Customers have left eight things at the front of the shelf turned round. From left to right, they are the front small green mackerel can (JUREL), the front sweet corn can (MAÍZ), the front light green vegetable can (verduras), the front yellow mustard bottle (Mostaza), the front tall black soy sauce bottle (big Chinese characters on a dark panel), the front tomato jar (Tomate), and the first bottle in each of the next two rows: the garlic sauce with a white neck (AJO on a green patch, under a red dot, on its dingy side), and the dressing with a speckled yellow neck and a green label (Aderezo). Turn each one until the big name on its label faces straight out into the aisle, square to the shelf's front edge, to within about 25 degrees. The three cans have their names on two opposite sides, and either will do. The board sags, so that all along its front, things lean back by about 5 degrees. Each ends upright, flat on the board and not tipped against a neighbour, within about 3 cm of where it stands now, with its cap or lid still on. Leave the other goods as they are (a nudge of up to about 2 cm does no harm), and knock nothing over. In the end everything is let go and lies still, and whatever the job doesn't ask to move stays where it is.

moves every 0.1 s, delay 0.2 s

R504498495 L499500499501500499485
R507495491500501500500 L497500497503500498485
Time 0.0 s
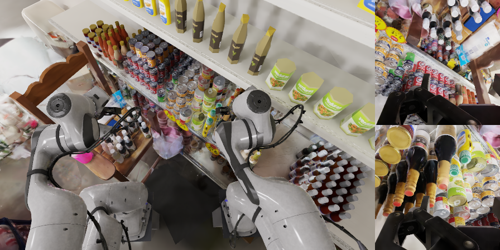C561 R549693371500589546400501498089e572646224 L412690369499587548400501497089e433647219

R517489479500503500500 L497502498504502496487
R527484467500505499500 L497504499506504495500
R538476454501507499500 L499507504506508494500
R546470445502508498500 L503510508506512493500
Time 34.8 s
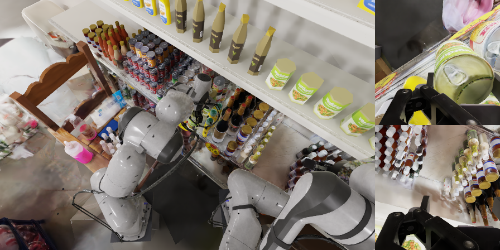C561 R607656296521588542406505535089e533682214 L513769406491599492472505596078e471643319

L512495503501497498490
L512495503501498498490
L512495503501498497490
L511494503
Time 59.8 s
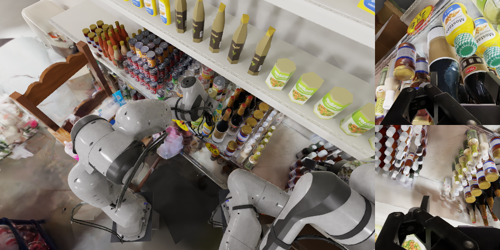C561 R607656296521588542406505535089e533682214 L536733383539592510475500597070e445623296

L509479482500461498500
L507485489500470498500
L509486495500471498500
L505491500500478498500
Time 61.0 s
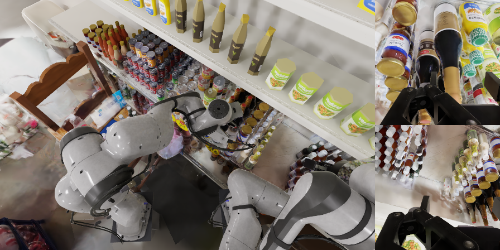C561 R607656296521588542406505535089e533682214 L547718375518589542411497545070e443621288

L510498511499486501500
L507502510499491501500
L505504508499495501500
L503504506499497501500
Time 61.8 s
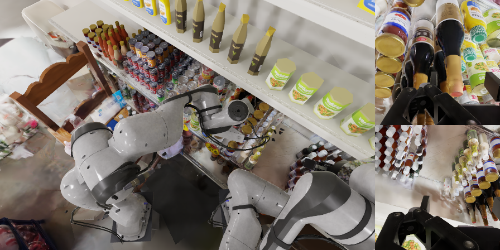C561 R607656296521588542406505535089e533682214 L551715378510589545404496529070e447623291

L502502501
hold
hold
L500499498
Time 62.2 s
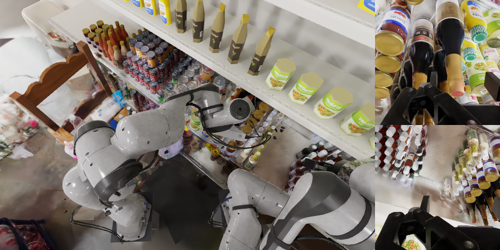C561 R607656296521588542406505535089e533682214 L552716379509589545404496528070e447623292

L499499498
L499499499
L499499499
L498499500
L498499500
L498499500
L499500501
L500500502
L502505506
L503510510
L505517516
L507523521
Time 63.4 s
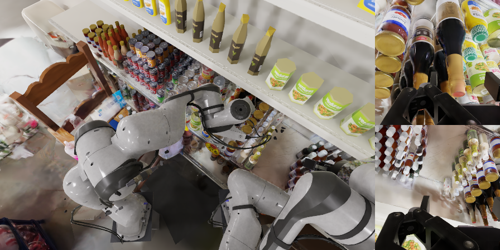C561 R607656296521588542406505535089e533682214 L552716379509589545404495528070e448623293

L509526524
L511527525
L511523523
L510519520
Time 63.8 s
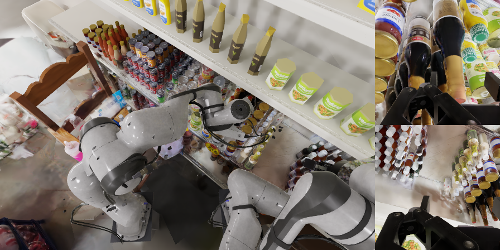C561 R607656296521588542406505535089e533682214 L552722383507589545404494527070e451625297

L509513516500500497500
L508509512500500497500
L507505509500500497500
L506503507500501497500
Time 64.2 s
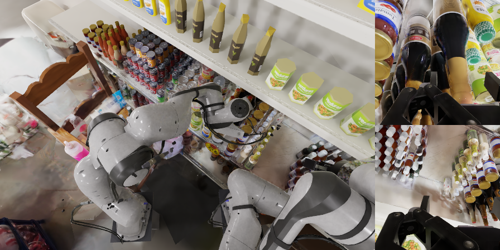C561 R607656296521588542406505535089e533682214 L553727387506589545404494526070e453626301

L505502506500501497460
L505502506500501497460
L505502506500501497460
L503502505500501498460
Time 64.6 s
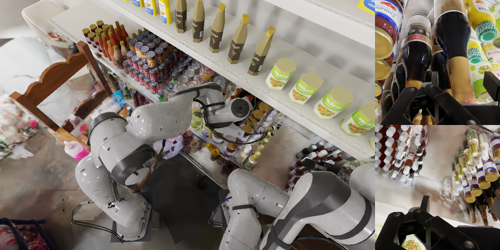C561 R607656296521588542406505535089e533682214 L554727387507589545404494527058e454627302

L502502504500501499460
L502501502500501500460
L502501501500501500465
L502501500500501500465
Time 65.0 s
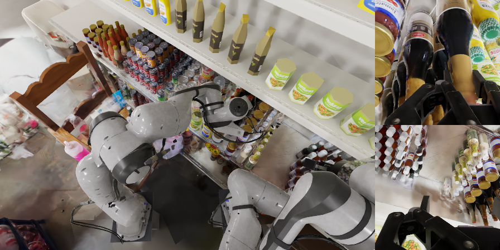C561 R607656296521588542406505535089e533682214 L554727388509589545404496527035e454627303

L501501500500501500465
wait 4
L500498498
L499496496
L500492496
L501488496
L502484495500505500490
L503479495499509499490
L503478495499517498490
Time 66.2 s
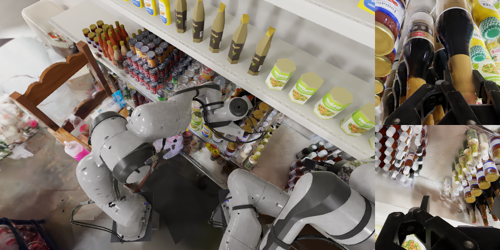C561 R607656296521588542406505535089e533682214 L555728389509589545404496529035e454627303

L502476495498523497490
L500475495499529496490
L497475494500533496490
L495475493500535496490
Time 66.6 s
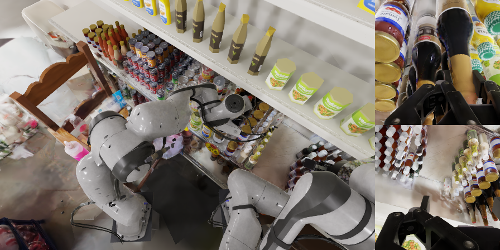C561 R607656296521588542406505535089e533682214 L557728389520590538413498549035e453627304

L494475491501536496490
L494475491501536496490
L495475490502537496490
L497475490501537496490
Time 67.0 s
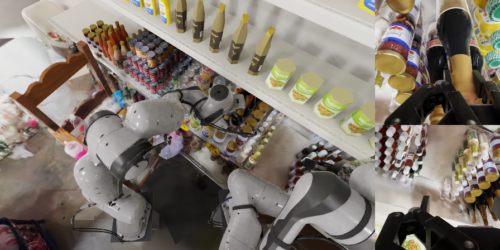C561 R607656296521588542406505535089e533682214 L557728389534591525436503577035e451627304

L498475489501537496490
L499476489500535496490
L502477490499534496490
L504480491498531496490
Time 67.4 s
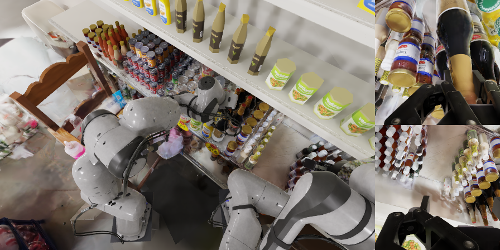C561 R607656296521588542406505535089e533682214 L555727388543589511468504595035e449627306

L506483493498528496490
L506486494498524496490
L505489495497520496490
L505490494497515497490
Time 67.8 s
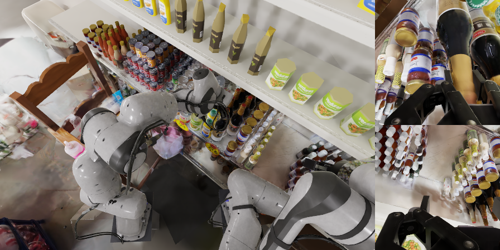C561 R607656296521588542406505535089e533682214 L554727388546589496498505600035e448628309

L504491493497511497490
L505491491498507498490
L505491490498505498490
L504491489498504498490
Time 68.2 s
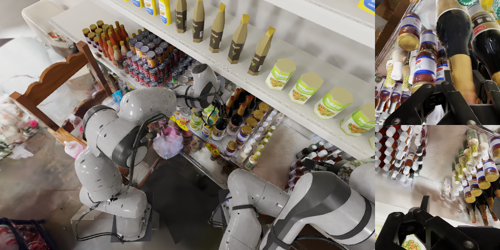C561 R607656296521588542406505535089e533682214 L553727389547588492506506600035e448629312

L504491489498503498490
L504491489497503499490
L504491490497502499490
L504491491
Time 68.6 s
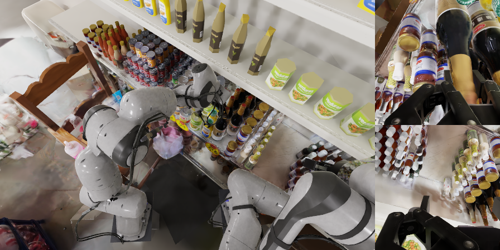C561 R607656296521588542406505535089e533682214 L554727388547588491509506599035e448629312

L504491493
L502491497
L501491500
L500492503
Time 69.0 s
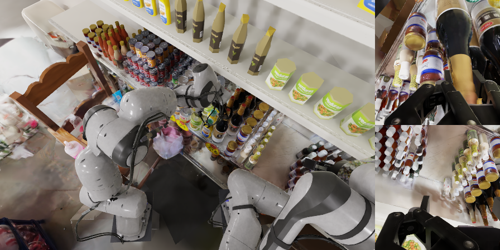C561 R607656296521588542406505535089e533682214 L555727386547587487511509599035e448629312

L500492504
L500492503
L500494502
L499496500
